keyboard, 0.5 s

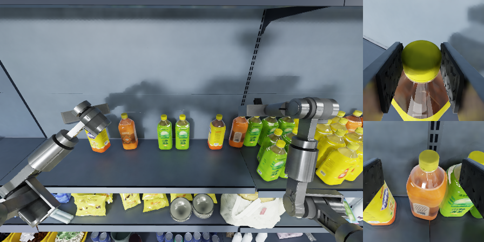R 323 381 653, -1 53 85, 100 0 1, 65. L -446 414 659, -42 54 72, 87 1 50, 30. Base. Head 0 34. Camera 653, 0 56 83, 100 0 0

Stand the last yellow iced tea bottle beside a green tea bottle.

R> d9 s1 e1 L> f1 k1 x30
